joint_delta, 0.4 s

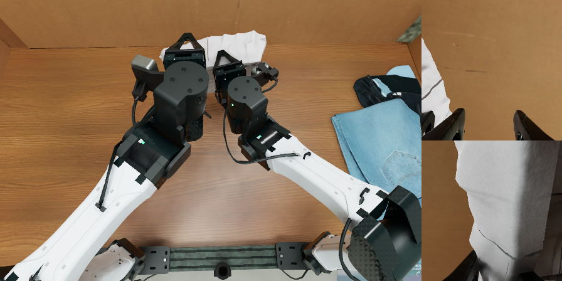R joints 37 95 65 24 25 87, 451 -4 312, 98 19 -9, -7 -11 -99, 19. L joints -37 80 78 -8 -36 -99, 398 66 415, 99 -2 -14, 14 4 99, 34. Camera 59 34 801, 35 -1 -94, -3 -100 0

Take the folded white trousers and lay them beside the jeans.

R508467523523488510481 L496517487469487496505
